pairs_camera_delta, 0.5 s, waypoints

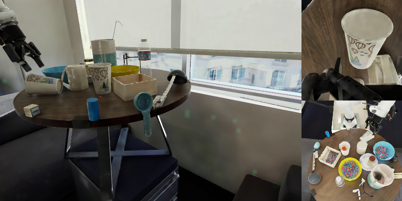R -454 -125 711, 43 84 33, -3 -36 93, 88. Camera 234, -3 -93 -36

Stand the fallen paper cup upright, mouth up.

position x=+20 y=+62 z=+22 rotation rx=+0.6 ry=+1.7 rz=-1.7 grip=+1
